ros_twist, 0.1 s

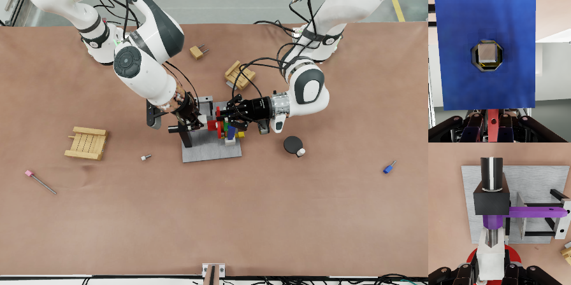R 484 -36 220, -5 34 -94, -99 -12 1, 33. L 477 35 240, 14 -99 -8, 99 14 2, 17. Camera 827 30 932, -34 -2 -94, 0 100 -2

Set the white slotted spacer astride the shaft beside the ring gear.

right_twist: {linear: {x: 0.001, y: -0.001, z: -0.055}, angular: {x: 0.00, y: 0.00, z: 0.00}}
right_gripper: {position: 0.000}
left_twist: {linear: {x: 0.000, y: 0.000, z: 0.000}, angular: {x: 0.00, y: 0.00, z: 0.00}}
left_gripper: {position: 0.000}
